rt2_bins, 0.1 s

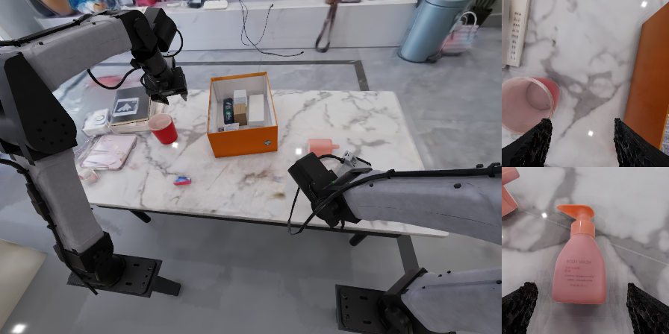R 264 -231 34, 61 -37 -70, -52 -85 0, 76. L 466 260 155, 34 12 -94, 34 -94 1, 54. Camera -41 -76 552, 56 15 -81, 14 -99 -8

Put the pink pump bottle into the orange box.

0 128 128 126 128 128 128 52 128 128 128 128 128 128 108
